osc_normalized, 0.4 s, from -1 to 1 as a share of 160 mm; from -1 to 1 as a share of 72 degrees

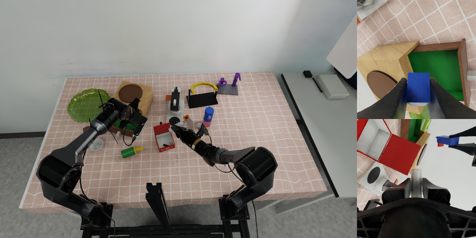R 316 -60 159, 74 63 -23, -8 42 90, 20. L 368 126 201, 48 -6 -88, -73 53 -43, 20. Camera -158 -44 950, 55 -3 -83, -6 -100 0

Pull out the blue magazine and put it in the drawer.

[0.000, 0.000, 0.000, 0.000, 0.000, 0.000, 0.84, 0.207, 0.141, -0.279, 0.161, 0.029, -0.043, 0.85]
